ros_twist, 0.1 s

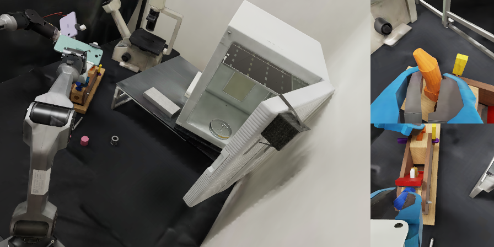R 469 78 139, 55 34 -76, 50 -86 -2, 21. L 656 177 106, 68 -54 -50, -64 -77 -2, 23. Camera -174 -509 867, 74 13 -66, 47 -80 37

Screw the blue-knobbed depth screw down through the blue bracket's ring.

right_twist: {linear: {x: 0.010, y: -0.001, z: -0.006}, angular: {x: 0.03, y: 0.01, z: 0.00}}
right_gripper: {position: 0.036}
left_twist: {linear: {x: 0.000, y: 0.000, z: 0.000}, angular: {x: 0.00, y: 0.00, z: 0.00}}
left_gripper: {position: 0.006}
